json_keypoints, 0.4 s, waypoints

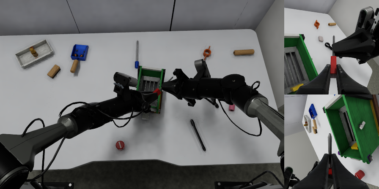R 331 -75 179, 37 74 -56, -40 -42 -82, 4. L 300 -27 177, 43 -81 -40, -57 -59 58, 9. Camera 9 2 853, 40 0 -92, -1 -100 -1
{"right": {"points": [286.7, -163.3, 247.0, 336.0, -69.5, 189.3, 326.4, -79.7, 169.6]}, "left": {"points": [248.1, 70.0, 225.1, 291.2, -35.8, 185.8, 307.9, -18.7, 168.8]}}

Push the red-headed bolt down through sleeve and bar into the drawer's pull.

{"right": {"points": [287.2, -163.0, 246.9, 339.1, -66.4, 194.8, 324.3, -82.0, 164.4]}, "left": {"points": [247.6, 68.6, 222.0, 292.5, -34.8, 179.7, 303.8, -23.1, 168.0]}}
